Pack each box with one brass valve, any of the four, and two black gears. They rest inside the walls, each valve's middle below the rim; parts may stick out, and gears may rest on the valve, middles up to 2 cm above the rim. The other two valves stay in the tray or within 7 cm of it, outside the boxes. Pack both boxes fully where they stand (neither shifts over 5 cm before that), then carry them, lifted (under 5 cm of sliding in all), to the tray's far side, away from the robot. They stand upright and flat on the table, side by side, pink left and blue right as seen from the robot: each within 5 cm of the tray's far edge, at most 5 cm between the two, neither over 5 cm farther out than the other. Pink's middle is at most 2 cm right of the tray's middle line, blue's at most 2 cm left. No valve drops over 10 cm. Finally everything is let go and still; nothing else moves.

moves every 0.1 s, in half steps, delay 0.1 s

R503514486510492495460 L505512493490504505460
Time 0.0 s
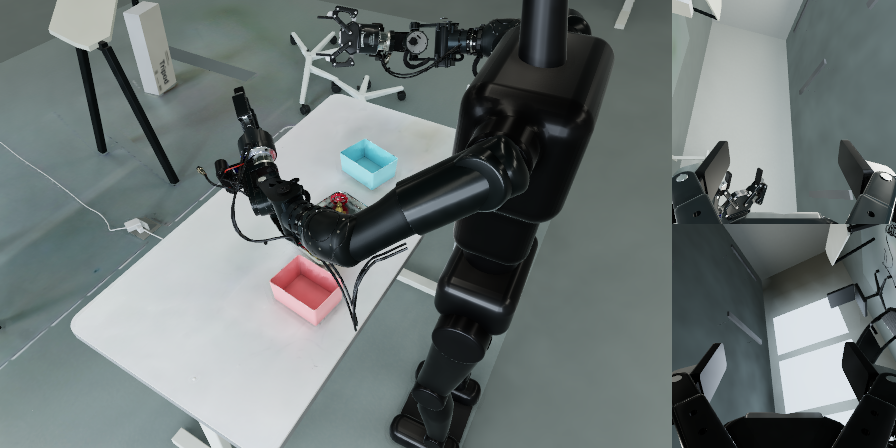C545 R479648573400491498508409540088e601644549 L444651499476475594486405471088e496652390

R508528473520486488460 L508524484477510510460
R514548458533478481460 L513538473461516517460
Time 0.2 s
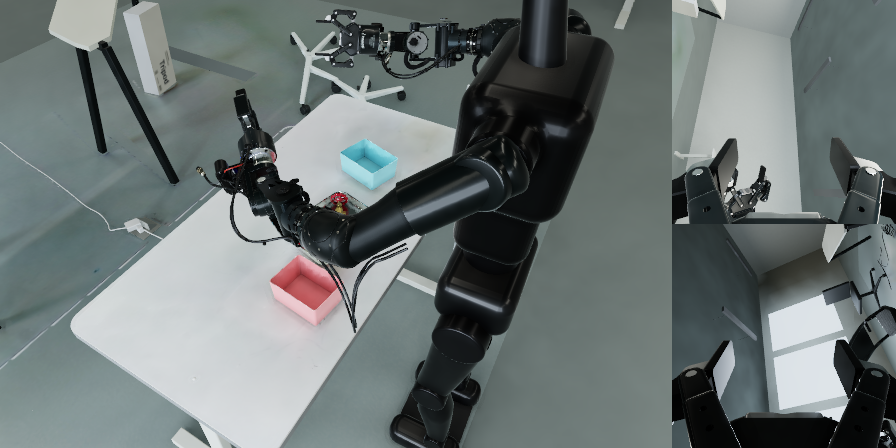C545 R479650570400493494504407536068e601643549 L445653498478479595487404476067e495651389

R517558445543470478476 L516546465453520520477
R519566441546466475488 L518552460448524523489
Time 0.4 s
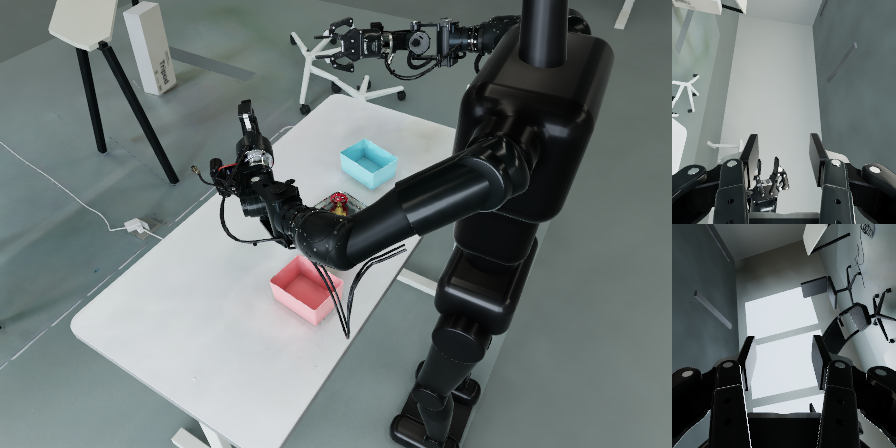C545 R481655565401502484495403523042e601642550 L446658496486493599492401492042e493647385

R521568442549466474500 L519556458443524525500
R521568440551464475500 L517554457443524525500
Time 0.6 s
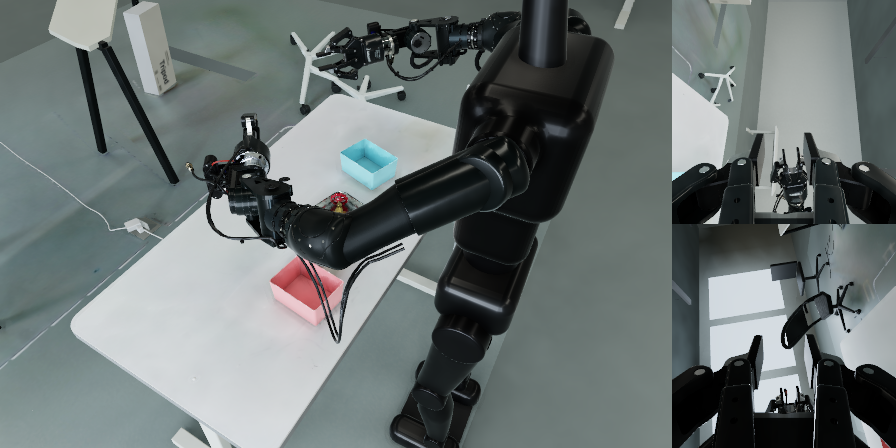C545 R483662558405515474484401504035e601640551 L449664492494512599500401512035e492642381

R521566435549464474500 L517552457445524526500
R520564433549464474500 L516554459445524526500
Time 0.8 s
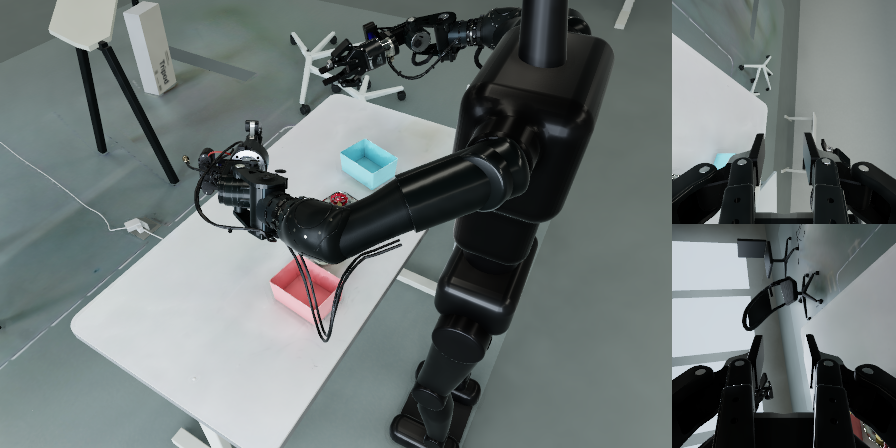C545 R485670552411530466475405483034e600637551 L451671487501532595510406532035e490636380

R520564433551462475500 L518552460443526525500
R520566433548462476500 L520552460443526525500
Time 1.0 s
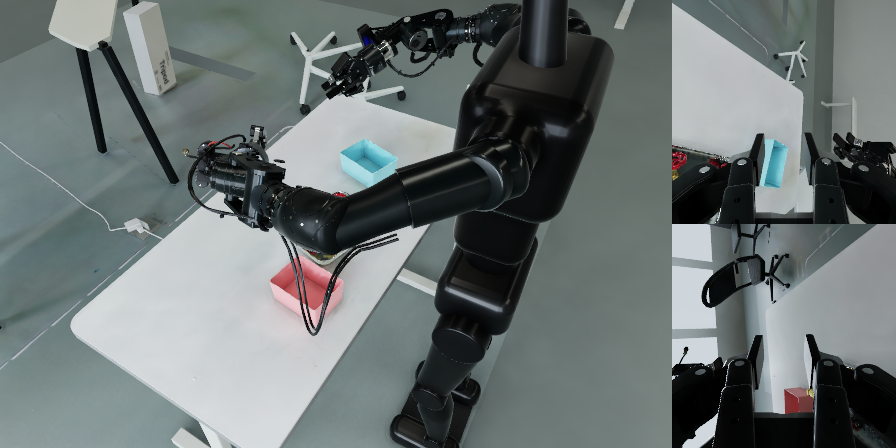C545 R487677545419545462469413462034e598635552 L453677482506551586522416549035e489631380

R519566430548462476500 L517550462445524526500
R519566428549462474500 L522554461446526524500
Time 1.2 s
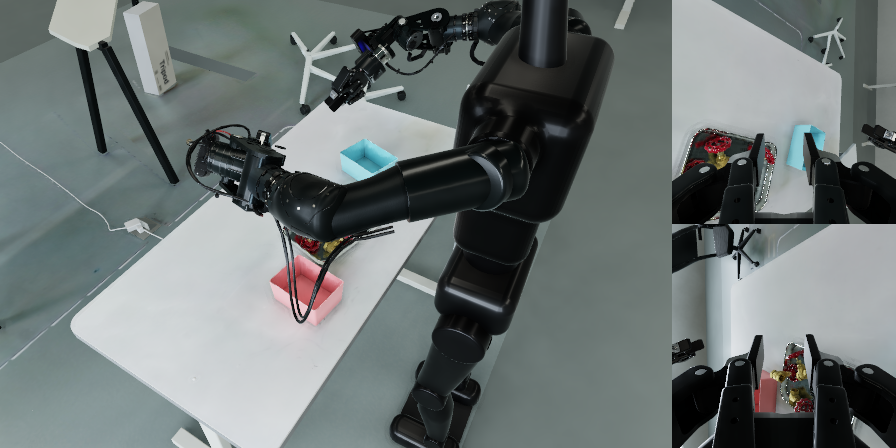C545 R490687537432562462468428439034e595633552 L455685476507572569536434566035e487626384

R518564427549462474500 L523554464446526524500
R518564426549462474500e442478488 L521554463444526523500e496454559
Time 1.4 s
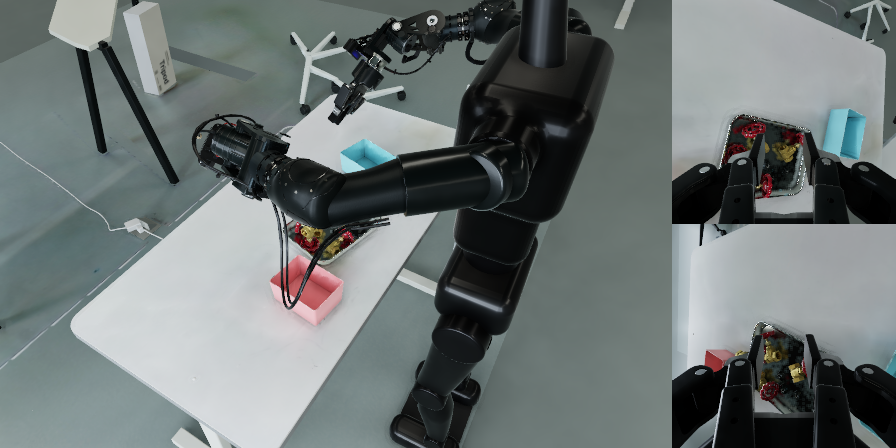C545 R492692533441572465469439427034e592632551 L456689473507582557544447572035e487624387

R518566426549460474500e433478480 L523552464444528523500e501452569
R519564430551460475500 L516546465450524523500
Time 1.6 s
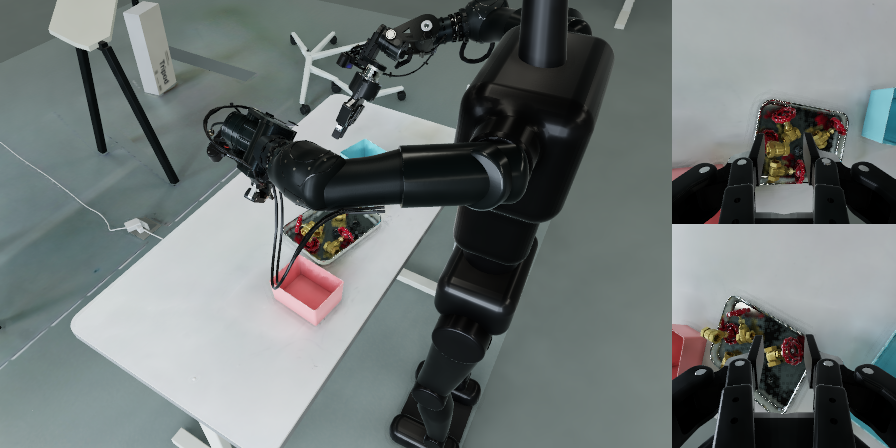C545 R494700526453583472474456414034e586631550 L458695469504592538555466576035e487620392

R519564428551460475500 L515540472458520520500
R517560429544464476500 L515530482470516512500
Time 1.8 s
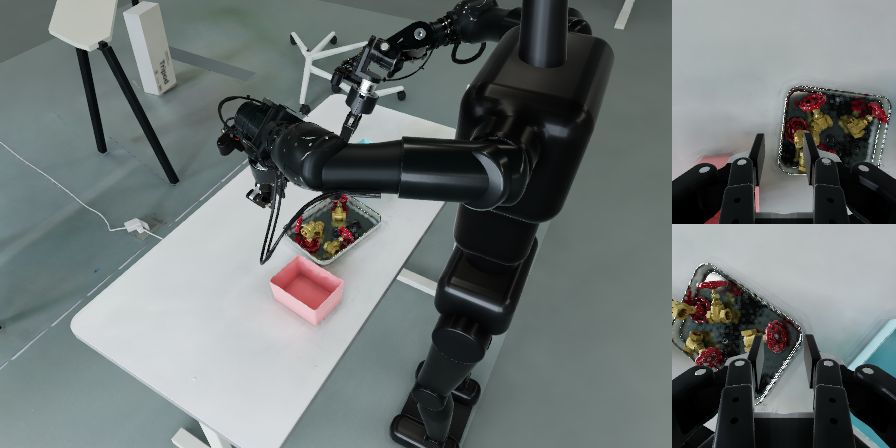C545 R497707520464592483483475405034e578630546 L459700465499598521562484576035e487617398

R514554437538468480500e416482441 L512518492480512507500e510476545
R510538457527476485500e433472450 L504508495490504505500e507470531
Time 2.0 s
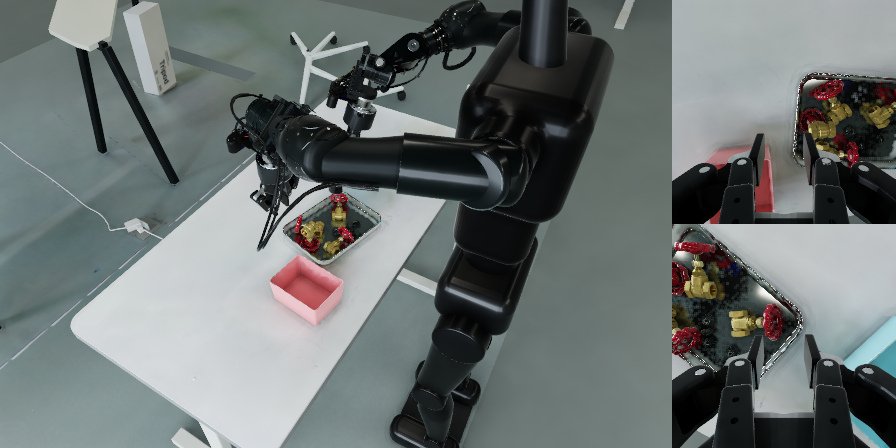C545 R499713513473596493493491401034e570630541 L461703463497599512567493574035e488616403

R503520475521484491500 L496498499
R497508490511494498500
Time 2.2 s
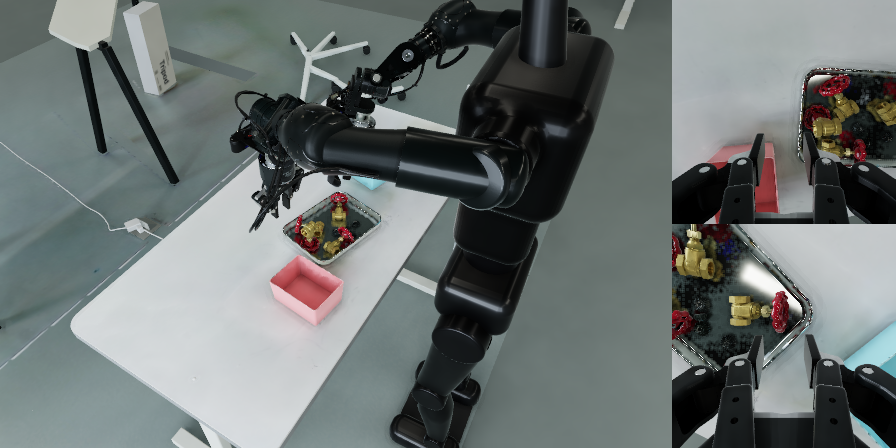C545 R500717509479598501501501400034e564627536 L461703463495599509568497574035e488614406

R500504494
hold
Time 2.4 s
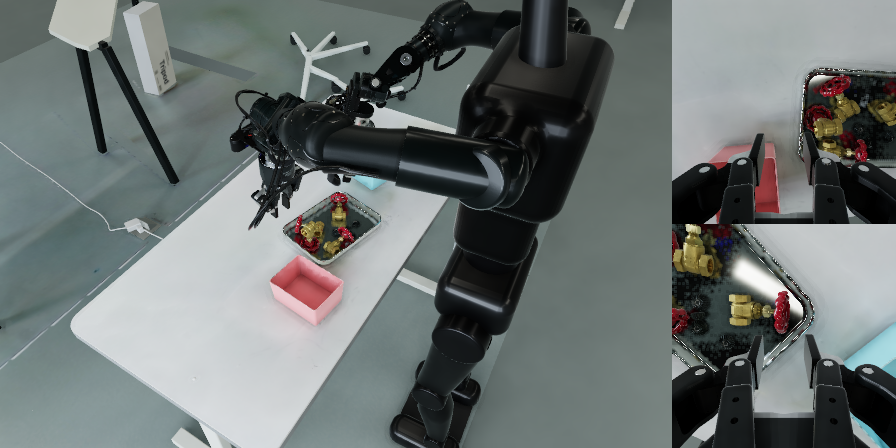C545 R500717509479598502502503400034e563627535 L461703463495599509568497574035e488613406

hold
hold
